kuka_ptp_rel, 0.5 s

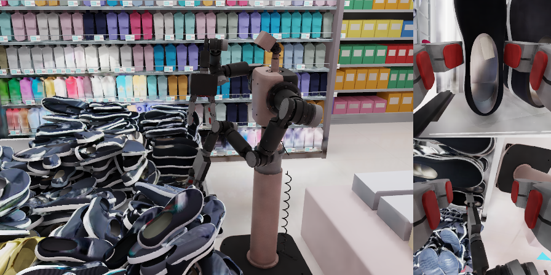R joints -4 111 -144 72 68 -114 -15, 365 -76 418, 8 17 -98, -99 -13 -10, 106. L joints -105 -108 151 -88 12 99 -63, 455 148 89, 34 -5 -94, 1 -100 6, 41. Camera 525 1774 1015, -10 -93 -34, -99 10 0

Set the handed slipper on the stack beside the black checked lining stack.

L: PTP_REL {A1 -0.19, A2 0.08, A3 -0.43, A4 0.42, A5 -0.35, A6 -0.34, A7 0.27}
L: GRIP(2.1)
